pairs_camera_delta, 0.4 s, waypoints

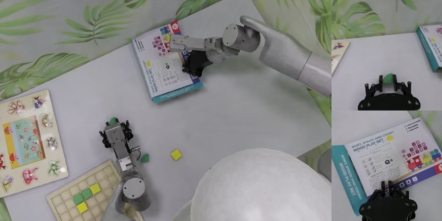R 66 -136 1146, -52 19 83, 1 -97 23, 8. L -159 45 1099, -35 -69 64, 92 -37 10, 23. Camera 1124, 0 -26 -97

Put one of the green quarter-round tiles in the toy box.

R: position x=+2 y=+9 z=+6 rotation rx=-0.9 ry=+0.6 rz=-0.5 grip=+2 | L: position x=+50 y=+17 z=-15 rotation rx=-0.3 ry=+4.6 rz=+16.9 grip=-10
